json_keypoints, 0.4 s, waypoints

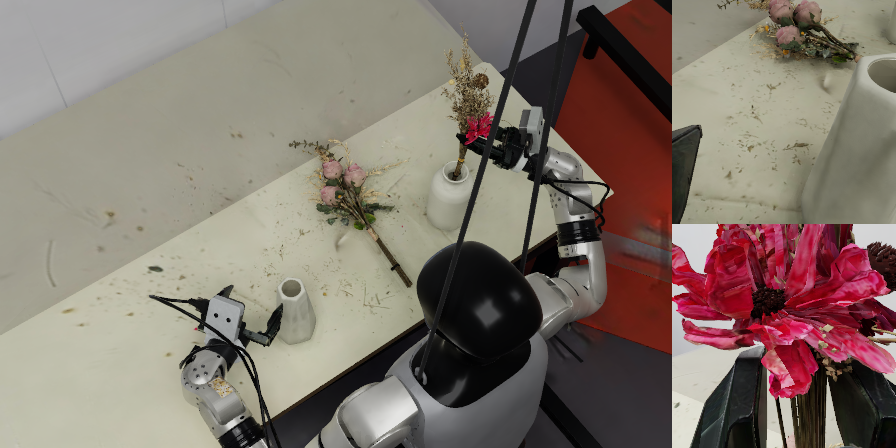R 300 -260 259, 77 59 23, 62 -78 -6, 23. L 295 148 135, 51 -83 -22, -84 -53 4, 82. Camera -256 376 1341, 42 -29 -86, -57 -82 0
{"right": {"points": [207.5, -331.3, 231.1, 286.7, -243.3, 260.3, 313.4, -277.2, 257.8]}, "left": {"points": [233.4, 247.3, 161.3, 252.2, 120.5, 137.6, 338.1, 174.9, 133.3]}}

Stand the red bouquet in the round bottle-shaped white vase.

{"right": {"points": [207.2, -330.4, 177.8, 293.6, -251.0, 204.8, 306.0, -266.7, 203.9]}, "left": {"points": [233.4, 247.3, 161.4, 252.1, 120.5, 137.8, 338.1, 174.9, 133.4]}}
